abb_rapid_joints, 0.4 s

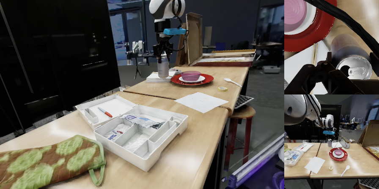R joints 3 18 -2 -96 0 114 -6, 653 11 152, 0 1 -100, -11 99 1, 65. Camera -55 579 286, 82 -46 -35, -52 -85 -10
MoveAbsJ [3.1,17.9,-2.4,-95.8,0.1,114.4,-5.9], vmax, fine, tool0;
g_MoveTo 65.4;

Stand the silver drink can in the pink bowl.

MoveAbsJ [3.2,17.9,-2.6,-96.0,-0.2,114.5,-5.8], vmax, fine, tool0;
g_MoveTo 25.4;
